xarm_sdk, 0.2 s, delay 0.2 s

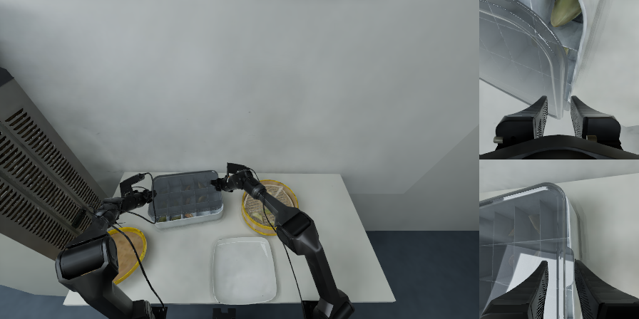R 481 63 111, 41 41 -82, 14 -91 -39, 28. L 429 363 120, 68 -20 -70, -17 89 -42, 28. Camera -82 17 897, 68 -4 -73, -3 -100 3
right.set_servo_cartesian([480.7, 62.6, 111.3, -154.3, -25.2, -3.1])
right.set_gripper_position(237)
left.set_servo_cartesian([429.0, 363.3, 119.7, -149.3, 35.0, -150.1])
left.set_gripper_position(236)

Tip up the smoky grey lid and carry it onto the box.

right.set_servo_cartesian([482.1, 60.6, 102.8, -152.5, -32.4, -4.1])
right.set_gripper_position(231)
left.set_servo_cartesian([421.1, 366.4, 96.3, -148.1, 40.3, -149.7])
left.set_gripper_position(235)
